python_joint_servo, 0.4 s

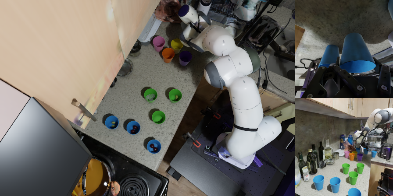R joints -21 47 -18 -89 -30 126 115, 482 -499 96, -39 -44 -81, 75 -66 0, 78. Camera 285 389 1424, 17 -22 -96, -79 -61 0
arm.servo_j([-0.370, 0.816, -0.313, -1.545, -0.518, 2.193, 2.011])
arm.gripper.move(0.078)

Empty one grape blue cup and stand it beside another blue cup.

arm.servo_j([-0.386, 0.882, -0.299, -1.495, -0.510, 2.228, 2.004])
arm.gripper.move(0.038)
